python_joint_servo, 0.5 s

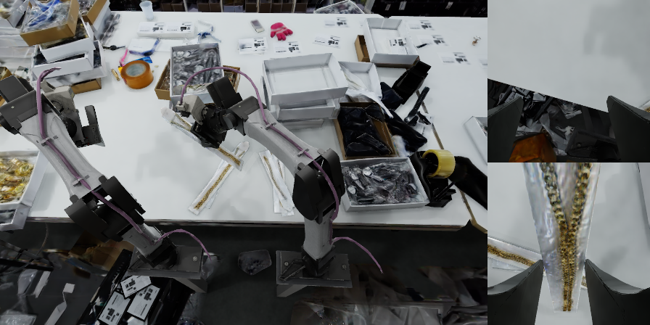R joints 40 108 101 -42 -25 -32, 330 127 200, 17 71 -69, 98 -17 7, 42. L joints 47 88 103 -76 14 24, 239 445 270, 49 17 -86, 34 -94 1, 87. Camera -153 -22 878, 51 3 -86, 5 -100 0
right.servo_j([0.705, 1.888, 1.761, -0.737, -0.442, -0.552])
right.gripper.move(0.042)
left.servo_j([0.818, 1.544, 1.790, -1.331, 0.246, 0.412])
left.gripper.move(0.087)

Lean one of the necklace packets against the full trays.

right.servo_j([0.741, 1.752, 1.507, -0.352, -0.184, -0.144])
right.gripper.move(0.028)
